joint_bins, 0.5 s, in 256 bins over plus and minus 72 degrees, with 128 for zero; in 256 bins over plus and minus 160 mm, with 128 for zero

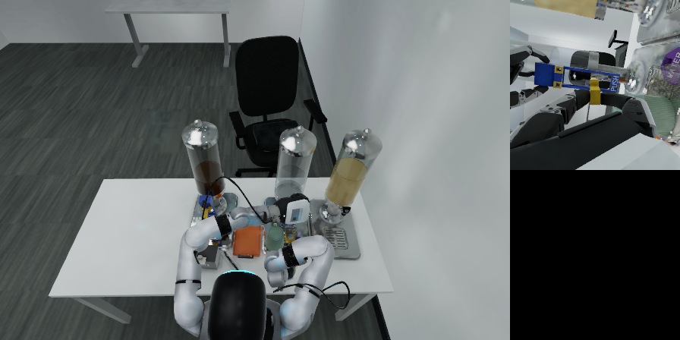R joints -95 -45 100 -42 -51 -76 69, 285 -162 184, 98 -20 -3, -6 -15 -99, 11, tips 11 119 166, 7 150 173, -1 112 104, -22 117 102, -41 127 102. L joints -101 24 -79 21 54 -18 -6, 398 -158 290, 64 2 -77, 0 -100 -2, 45, tips 13 104 165, 20 171 178, 17 112 102, 38 117 97, 57 126 94. Camera -128 -36 1108, 65 2 -76, 4 -100 0

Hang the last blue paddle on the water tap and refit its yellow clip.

126 128 130 128 127 130 126 0 128 128 128 128 128 128 128 128 128 128 128 128 128 128 128 128 128 128 128 128 128 128 0 128 128 128 128 128 128 128 128 128 128 128 128 128 128 128
